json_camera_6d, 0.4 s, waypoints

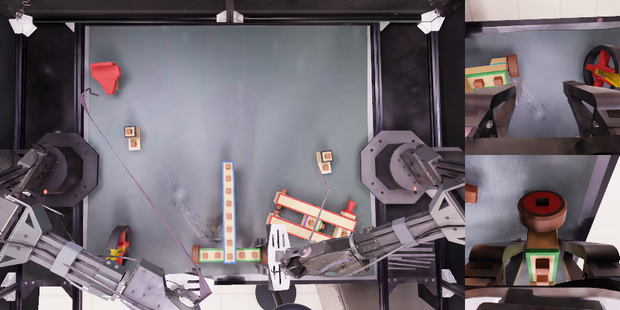R 59 264 781, -45 24 86, 1 96 -26, 31. L -132 270 673, -23 8 97, -97 -6 -23, 48. Camera 846, 1 -4 -100
{"right": {"position": [0.059, 0.264, 0.781], "rotation": [0.891, 0.107, 0.440, 0.014, 0.965, -0.263], "gripper": 0.031}, "left": {"position": [-0.132, 0.270, 0.673], "rotation": [-0.044, 0.995, -0.089, -0.971, -0.063, -0.230], "gripper": 0.048}}

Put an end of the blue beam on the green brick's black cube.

{"right": {"position": [0.059, 0.256, 0.783], "rotation": [0.891, 0.194, 0.411, -0.006, 0.910, -0.415], "gripper": 0.000}, "left": {"position": [-0.187, 0.286, 0.665], "rotation": [-0.078, 0.992, 0.097, -0.976, -0.057, -0.209], "gripper": 0.048}}
